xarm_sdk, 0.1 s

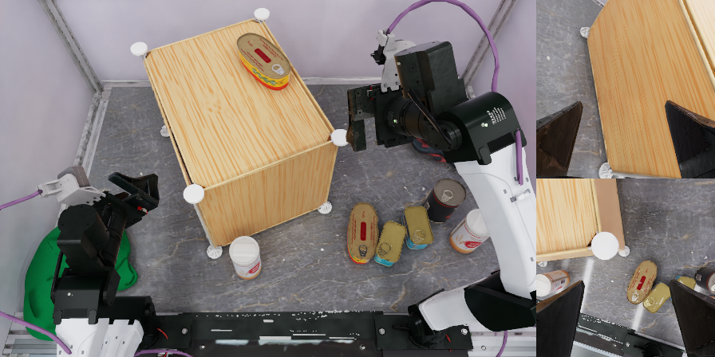R 284 -166 371, 67 27 -69, 29 -95 -9, 84. L 237 292 254, 98 4 -20, 15 -82 56, 84. Camera -156 1 961, 50 3 -86, 1 -100 -3
right.set_servo_cartesian([283.8, -165.8, 371.4, -172.4, -46.1, 11.4])
right.set_gripper_position(849)
left.set_servo_cartesian([237.5, 292.1, 254.3, 109.6, -53.7, 76.3])
left.set_gripper_position(850)

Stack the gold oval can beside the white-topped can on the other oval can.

right.set_servo_cartesian([275.5, -197.4, 340.8, -173.7, -38.7, 8.2])
right.set_gripper_position(850)
left.set_servo_cartesian([237.5, 292.0, 254.6, 109.5, -53.8, 76.4])
